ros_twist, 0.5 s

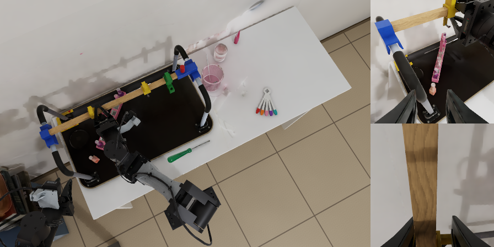R 419 -115 269, 100 0 -1, -1 0 -100, 37. L 245 71 297, 76 -46 -46, -52 -85 0, 33. Camera 15 -224 1249, 23 -12 -97, -45 -89 0

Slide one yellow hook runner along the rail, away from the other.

right_twist: {linear: {x: 0.000, y: 0.014, z: 0.000}, angular: {x: 0.00, y: 0.00, z: 0.00}}
right_gripper: {position: 0.037}
left_twist: {linear: {x: 0.000, y: 0.000, z: 0.000}, angular: {x: 0.00, y: 0.00, z: 0.00}}
left_gripper: {position: 0.034}
